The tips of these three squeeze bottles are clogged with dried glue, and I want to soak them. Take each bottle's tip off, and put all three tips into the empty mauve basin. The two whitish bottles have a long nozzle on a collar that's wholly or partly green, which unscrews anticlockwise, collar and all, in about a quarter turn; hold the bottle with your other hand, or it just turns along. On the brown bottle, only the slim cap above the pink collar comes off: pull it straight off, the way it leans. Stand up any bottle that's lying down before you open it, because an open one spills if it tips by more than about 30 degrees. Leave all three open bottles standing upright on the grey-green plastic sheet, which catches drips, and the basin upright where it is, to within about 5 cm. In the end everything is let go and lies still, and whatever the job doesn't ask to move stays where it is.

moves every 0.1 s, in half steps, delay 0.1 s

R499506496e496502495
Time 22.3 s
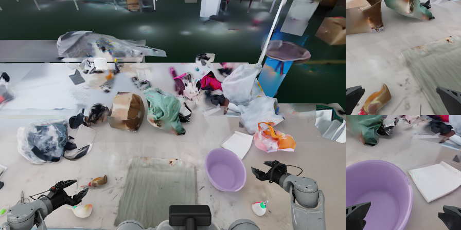C548 R614727361471559576593499537079e617719242 L385726335540557571587499452079e408712231

R498522488501500504500e483508478
R495544474505502509500e464516456
R488564457507506512500e445518433
R486572441509510514500e425514415
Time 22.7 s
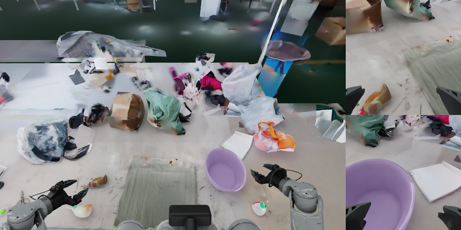C548 R614732358470555578593500536079e612721236 L385726335540557571587499452079e408712231

R488572428512516515500e409502404
R494564417512522515500e394488401
R499552406513528512500e384472402
R510534400516534509500e374456408
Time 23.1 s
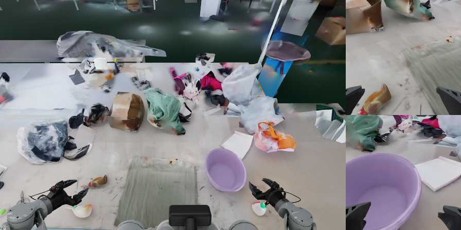C548 R612744344476543587597505525079e593720218 L385726335540557571587499452079e408712231

R518518395515538507500e370442421
R527502396513540501500e374432438
R530490399514540497500e381428455
R531480407511538494500e393432470
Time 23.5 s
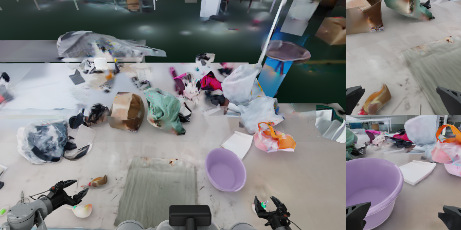C548 R617745324500529596600505499079e568710203 L385726335540557571587499452079e408712231

R527478419508534493500e411440484
R520478439506524493500e433454493
R511488462503514497500e461472498
R505494485501506497500e485488499
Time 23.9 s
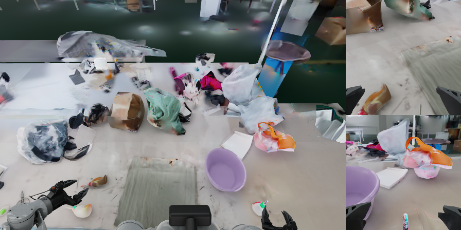C548 R622740309521523595598500478079e552700200 L385726335540557571587499452079e408712231

hold
hold
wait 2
R507516495500502500500e501508502
R519558489502506499500e509532507
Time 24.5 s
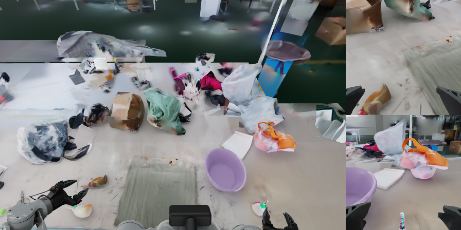C548 R623740308523522595597500476079e551701200 L385726335540557571587499452079e408712231

R527612488503506501500e519562516
R515652494e527582526
R492662507e527584533
R475644518500496504500e521572533
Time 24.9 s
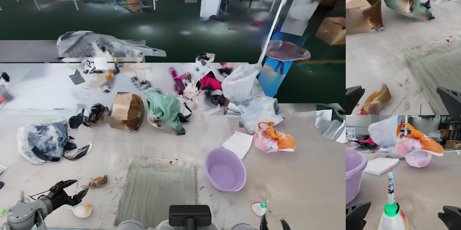C548 R626768306526521594596499474079e555711204 L385726335540557571587499452079e408712231

R473596519500494504500e515548524
R489538511e509522512
R497508503
hold
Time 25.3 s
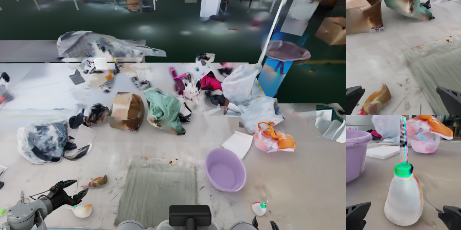C548 R623779308523522595597501476079e557719207 L385726335540557571587499452079e408712231

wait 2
R507512525e511518511
R520536582498502501500e533558537
R529546630499504503500e549584563
R521526620e543570559
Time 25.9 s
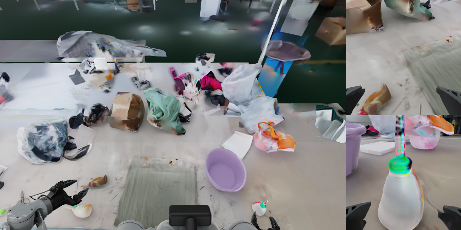C548 R626785318525524594597500474079e560724211 L385726335540557571587499452079e408712231

R508506561e522534530
R501502515
hold
hold
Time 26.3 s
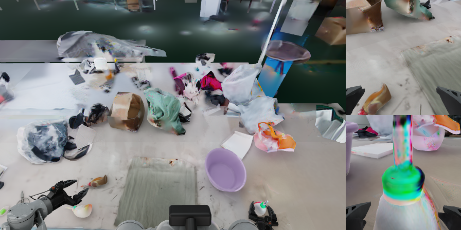C548 R628787329525523594597501474079e565732217 L385726335540557571587499452079e408712231

hold
R500502500500500500460
R500502500500500500460
R500500500500500500460
R500500500500500500460
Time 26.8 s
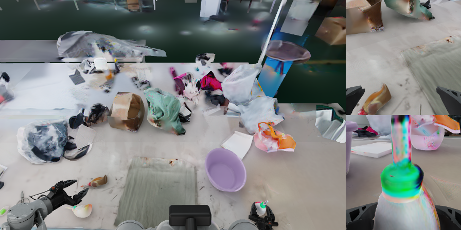C548 R628787329525523594597501474061e565732217 L385726335540557571587499452079e408712231

R500500500500500500460
R500500500500500500460
R500486500
R500474500
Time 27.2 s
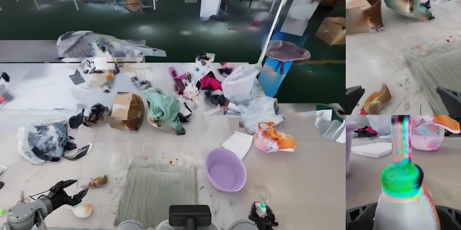C548 R628787329524524594597501475061e565732217 L385726335540557571587499452079e408712231

R502462499
R504460499
R504474499
R504488499
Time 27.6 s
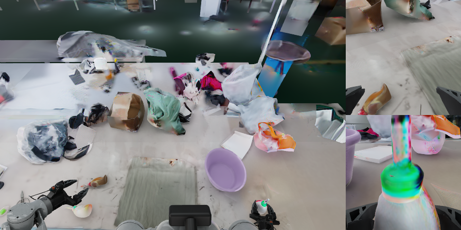C548 R627780329524523594597501475061e565730215 L385726335540557571587499452079e408712231

R503496497
R504496499
R504496499
R504496499
R504496499
hold
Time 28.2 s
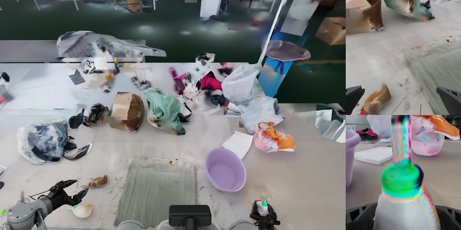C548 R628780329525523594597501474061e565729215 L385726335540557571587499452079e408712231

hold
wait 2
R465498509499490498490e502492493
R372492522497466497490e509466473
R266482526496440500490e517438453
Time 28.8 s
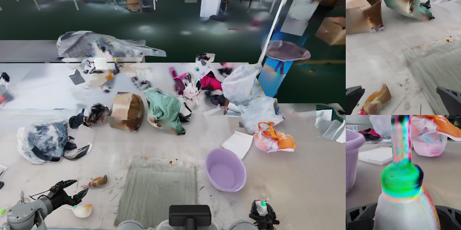C548 R622779330519523595598500480061e565727213 L385726335540557571587499452079e408712231

R211468504496430506490e523420447
R228458476498438511490e521418454
R315462469500458511490e515442471
R423484482500482504490e506474487
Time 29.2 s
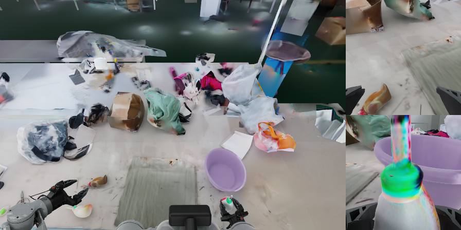C548 R568771330474524594597504525061e568714205 L385726335540557571587499452079e408712231

R482498496
R496500500
R496500500
hold
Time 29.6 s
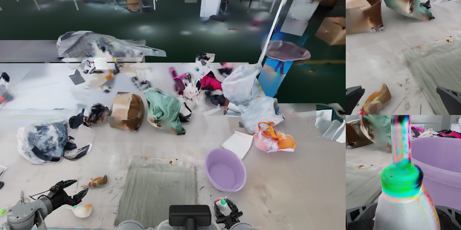C548 R565771329473524593596504527061e569712204 L385726335540557571587499452079e408712231

hold
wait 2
R483504506501496502490e504508505
R443516524500488506490e515532518
R389528541501474508490e527560537
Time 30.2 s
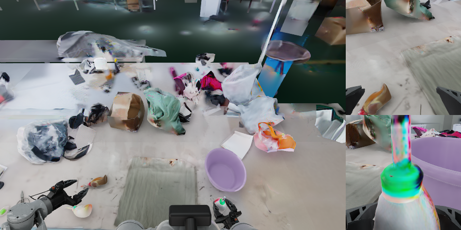C548 R562772330470524592595505529061e570714205 L385726335540557571587499452079e408712231

R344532550505462507490e536580557
R321530546506454504490e540586573
R318528532506452500490e541582581
R340524517506454493490e538568580
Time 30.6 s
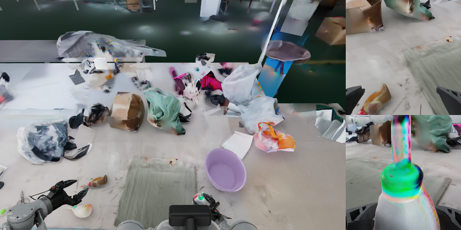C548 R526780338442521579581506558061e578729217 L385726335540557571587499452079e408712231

R377522503505462492490e532550569
R428512501506476493490e519530546
R470506500503490497490e508512521
R494502502
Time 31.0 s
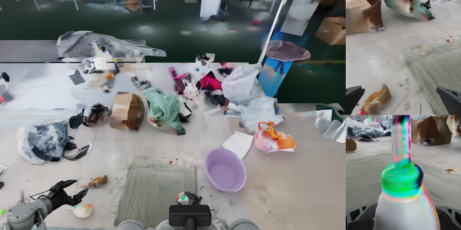C548 R510783339430522568570501572061e582737227 L385726335540557571587499452079e408712231

hold
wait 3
R500506500
R500508500
R498508501
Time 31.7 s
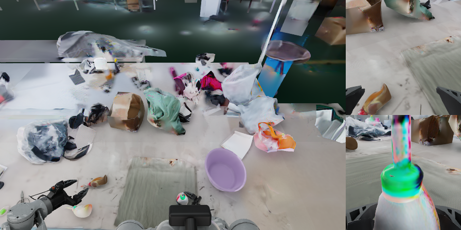C548 R510784339430523567569500572061e583737228 L385726335540557571587499452079e408712231

R498506501
R498508501
R498508501
R500510500
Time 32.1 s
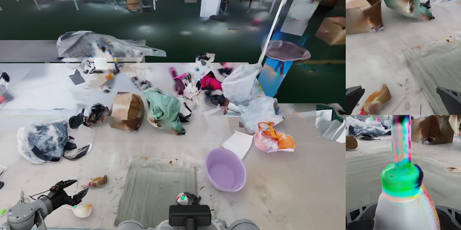C548 R509785339429522567569500572061e582738228 L385726335540557571587499452079e408712231

R500500500
hold
hold
hold
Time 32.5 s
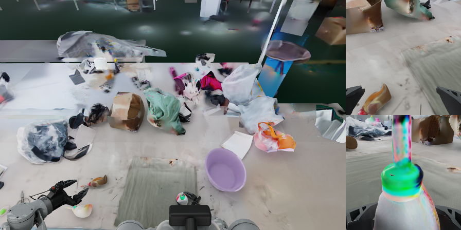C548 R509785339429522567569500572061e582738229 L385726335540557571587499452079e408712231

hold
R500502500503500501519
R500502500503500501519
R500502500500500500515
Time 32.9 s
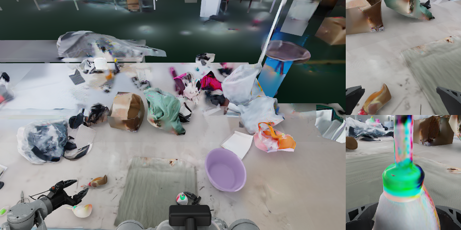C548 R509785339429521568569500572069e582738229 L385726335540557571587499452079e408712231

hold
hold
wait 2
R508488493
R516478485
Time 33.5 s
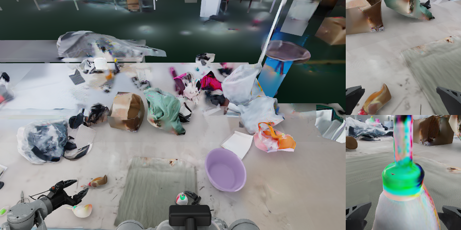C548 R509785339429521568569500572078e583736227 L385726335540557571587499452079e408712231

R530462472
R539450462
R537450461
R533456464
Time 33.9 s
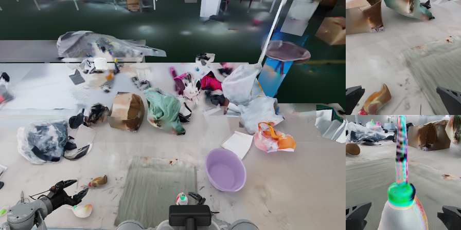C548 R515776334429520568569500572078e587731223 L385726335540557571587499452079e408712231

R520478480
R505496492
hold
hold
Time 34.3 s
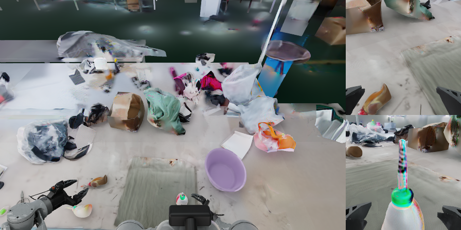C548 R518772330429521568569500572078e590726219 L385726335540557571587499452079e408713231

L501510497e504502499
L510536492496502500500e511510494
L522574485493504498500e521520488
L541606478491508499500e534530483
L562632472490510497500e545538479
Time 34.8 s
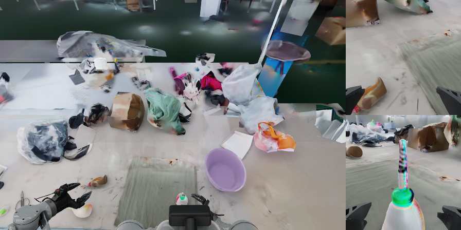C548 R518772330429521568569500572078e590725219 L388737333542560569586498450079e412715229

L591644470491514493500e555544477
L621650470494520489500e565548480
L652642473498524488500e572550482
L680626479503528484500e578548486
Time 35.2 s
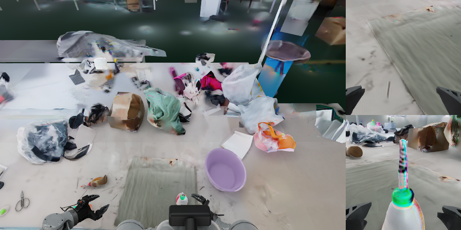C548 R518772330429521568569500572078e590725219 L408766326551561560580492440079e423724225

L703600490510530481500e582546491
L717572498516530479500e586544496
L722538505522530479500e587538499
L716508511526526478500e584532503
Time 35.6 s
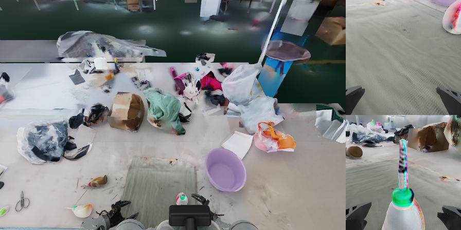C548 R518772330429521568569500572078e590725219 L449786324570550552564489424079e440733223

L701482517526524479500e577526505
L675466518527520481500e567520509
L643456517525516482500e555514509
L603462513518512487500e541510508
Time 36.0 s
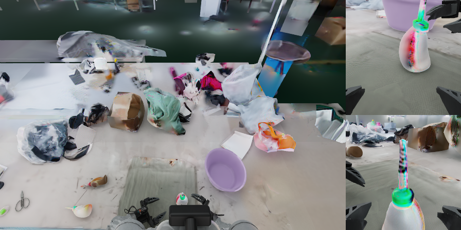C548 R518772330429521568569500572078e590725219 L487783327583530547550497414079e455738224

L560474507512506493500e526506505
L523488504e509502501
L504498500
hold
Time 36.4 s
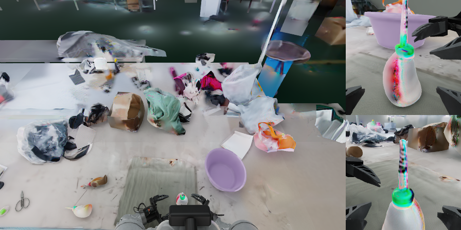C548 R518772330429521568569500572078e590725219 L498778328586522546547501412079e460739225

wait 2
L522512513498500501500e508508510
L571532542497498499500e531522531
L613538562e549532550
L606524550e542526544
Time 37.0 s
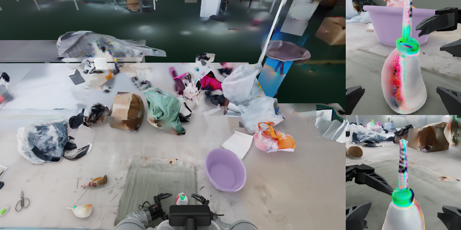C548 R518772330429521568569500572078e590725219 L509785335585524547548500412079e464742229

L554504525e521512522
L513500506
hold
hold
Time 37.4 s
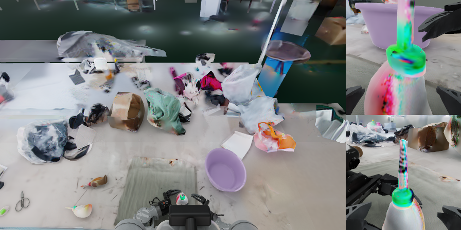C548 R518772330429521568569500572078e590725219 L516785338586522547548500412079e468744233

hold
L500502500498500501460
L501500502500500500460
L501498502500500500460
L500498500500500500460
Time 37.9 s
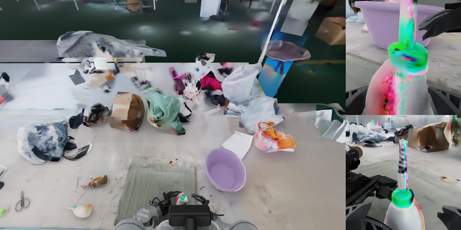C548 R518772330429521568569500572078e590725219 L516785338586523546548499412060e468744233

L500498500500500500460
L500498500500500500460
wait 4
R503500501e504498500
R509502501502496495500e512498504
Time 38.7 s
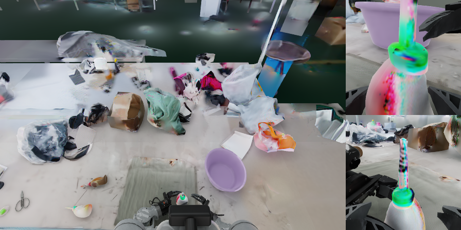C548 R518772330429521568569500572078e591725219 L516785338586523546548499412060e468744233

R517504500507494489500e522494509
R529506504511490483500e536492516
R536506506512486481500e547488523
R542506510516484475500e556484530
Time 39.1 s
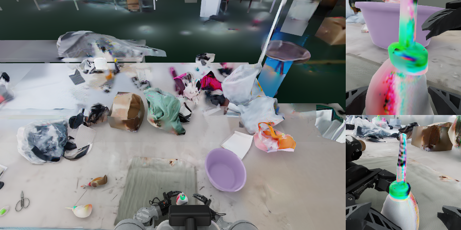C548 R523773330427524564563489577078e598723222 L516785338586523546548499412060e468744233

R547504512519482471500e563480536
R552500515523478470500e567474543
R556496519526472467500e571468552
R557490526526470462500e574460562
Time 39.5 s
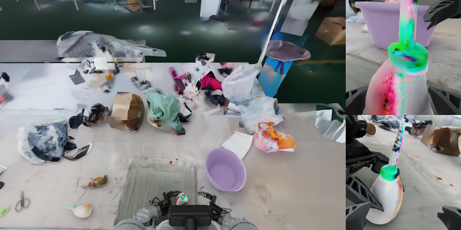C548 R531773332423530557549469582078e609719229 L516785338586523546548499412060e468744233

R555482533528468462500e573452571
R547472536532462460500e572444578
R544466539534458460500e566438586
R537458542534456460500e558428592
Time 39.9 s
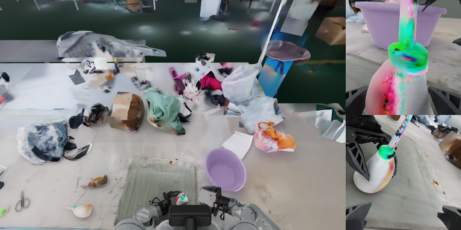C548 R542768338420542542510440579078e624707246 L516785338586523546548499412060e468744233

R528454545536454459500e549422597
R516448543536450459500e538416601
R505444541536446459500e524410604
R492442537534444460500e512404607
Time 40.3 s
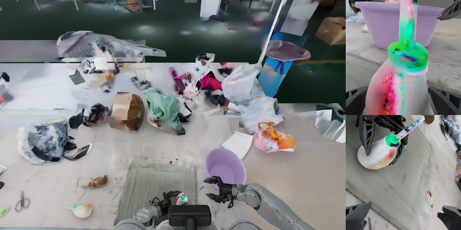C548 R545759346422557526465426557078e632690266 L516785338586523546548499412060e468744233

R483442534535442461500e497400606
R470448522530440461500e483400603
R468446518530442461500e467400595
R458448514531440463500e455402590
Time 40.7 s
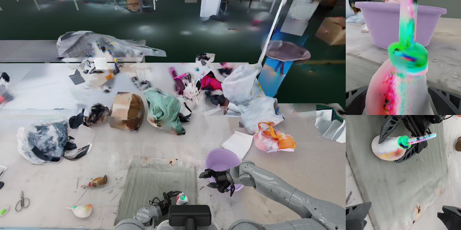C548 R541749350431571510432431524078e631673285 L516785338586523546548499412060e468744233

R453454505529440463500e442406586
R448460498525440463500e433410578
R445466491523440464500e424418571
R445472484522442466500e418424561
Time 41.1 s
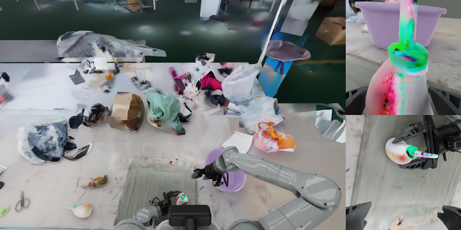C548 R532741350450587499416451478078e619654301 L516785338586523546548499412060e468744233

R449480478518446468500e414430549
R452484475517448470500e413438541
R453490473515450471500e415448534
R459494470514454474500e416456527
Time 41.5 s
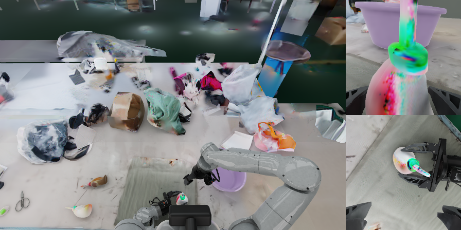C548 R522738345472596494423474442078e602641311 L516785338586523546548499412060e468744233

R463496471512458476500e420462519
R468498471509464478500e426468515
R473502474508468480500e434476512
R480502480507472485500e446482505
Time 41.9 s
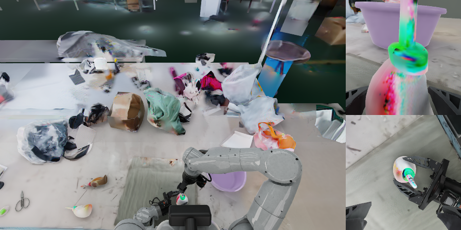C548 R515738338492600496442493419078e585633316 L516785338586523546548499412060e468744233

R485502482506478487500e458486503
R487500488505486492500e468490501
R491498493502492495500e481494501
R497498497e493498498
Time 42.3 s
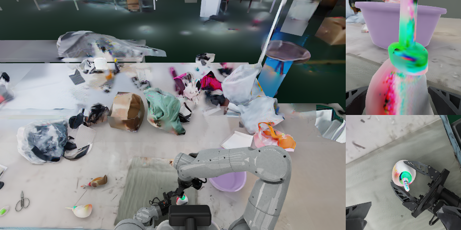C548 R513739335500600499451499413078e578631317 L516785338586523546548499412060e468744233

hold
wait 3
R499524503e495512515
R499574503e482534539
R500588496e478542544
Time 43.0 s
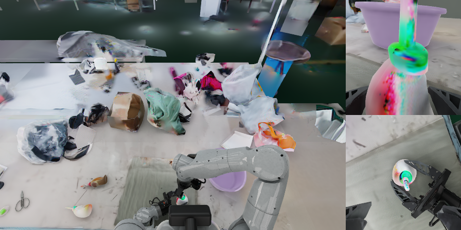C548 R511744336499600501451500413078e576633319 L516785338586523546548499412060e468744233

R506552487e488524526
R504514494
hold
hold
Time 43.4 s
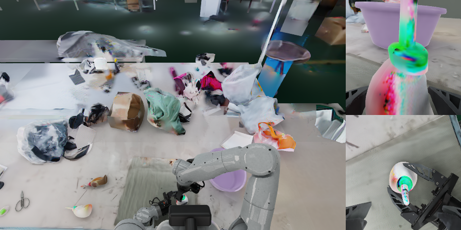C548 R512751335500600499451499413078e574638324 L516785338586523546548499412060e468744233

hold
R501538504e492522518
R501604502e473562548
R505620490e467574555
R506570483e481544530
R502520493
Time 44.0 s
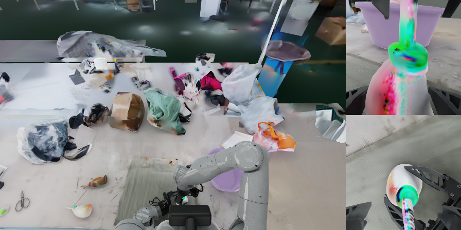C548 R512767335500600499451499413078e570646330 L516785338586523546548499412060e468744233

hold
hold
hold
R500500500501500502460
R500500500500500500460
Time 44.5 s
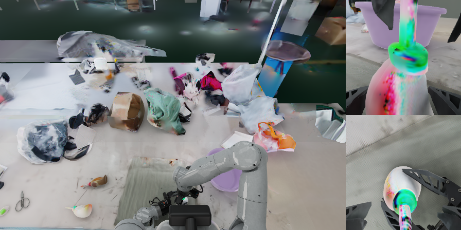C548 R512768335500600499451499413071e569647331 L516785338586523546548499412060e468744233

R502500499500500500460
R500500500500500500460
R500500500500500500468
R500500500500500500486
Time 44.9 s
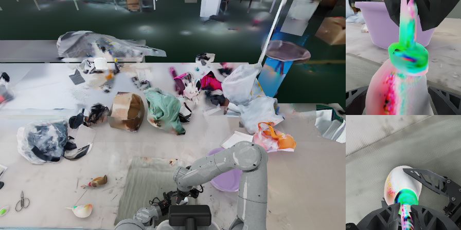C548 R512768335500600499451499413014e570647331 L516785338586523546548499412060e468744233

R500500500500500500488
R500500500500500500488
R500500500500500500488
R500500500500476500490
R500500500500452500490
R499498498500428500490
